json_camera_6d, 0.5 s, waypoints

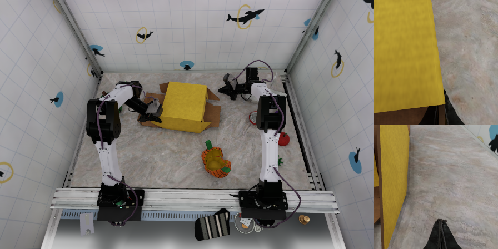R 188 -189 1142, -84 -3 54, 31 -84 44, 0. L -134 -20 1019, 70 51 49, -27 83 -48, 3. Camera 946, -3 -50 -87
{"right": {"position": [0.188, -0.189, 1.142], "rotation": [-0.440, -0.537, -0.720, 0.307, -0.843, 0.441], "gripper": 0.000}, "left": {"position": [-0.134, -0.020, 1.019], "rotation": [0.657, -0.204, -0.726, -0.273, 0.833, -0.481], "gripper": 0.003}}

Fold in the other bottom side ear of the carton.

{"right": {"position": [0.172, -0.172, 1.147], "rotation": [-0.421, -0.569, -0.706, 0.296, -0.822, 0.486], "gripper": 0.000}, "left": {"position": [-0.134, -0.020, 1.019], "rotation": [0.656, -0.205, -0.726, -0.273, 0.833, -0.481], "gripper": 0.000}}
